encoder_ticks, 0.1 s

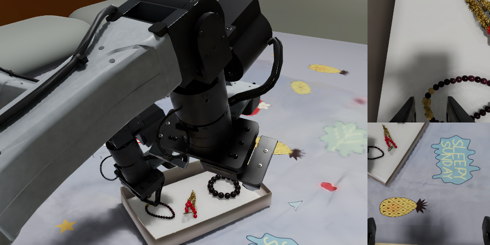R joints -12 77 97 -84 -7 -12, 274 -238 550, 45 3 -89, 3 -100 -2, 97. L joints -28 121 90 -39 -3 -8, 428 -16 295, 33 -11 -94, -34 -94 0, 29. Camera -104 -396 852, 76 42 -49, 49 -87 0
1909,2925,3147,1092,1970,1916,97,1727,3423,3073,1603,2016,1961,29

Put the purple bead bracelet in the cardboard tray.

1909,2925,3147,1092,1970,1916,98,1733,3419,3067,1607,2018,1961,30
